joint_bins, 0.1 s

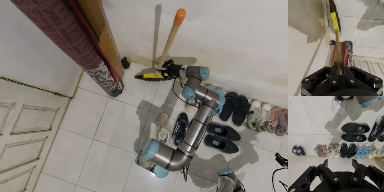R joints 45 -127 111 -96 -70 -42, 373 -360 423, 49 -1 -87, -1 100 -2, 88. L joints 81 -70 62 -75 -38 -107, 656 549 450, 4 79 -61, -99 -4 -11, 22. Camera 303 536 1481, 14 5 -99, 32 -95 0

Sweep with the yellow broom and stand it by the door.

128 128 128 128 128 128 255 128 128 128 128 128 128 1
